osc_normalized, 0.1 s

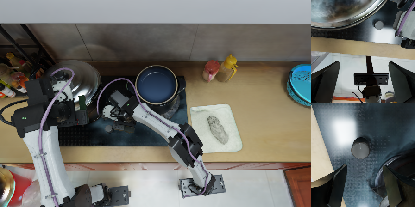R 316 93 88, 8 33 -94, 98 -20 1, 63. L 281 278 297, 47 -1 -88, 0 -100 1, 87. Camera 6 1 938, 44 -5 -90, -11 -99 1

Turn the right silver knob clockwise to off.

[0.001, 0.012, -0.046, 0.000, 0.000, 0.000, -0.42, 0.000, 0.000, 0.000, 0.000, 0.000, 0.000, -1.00]
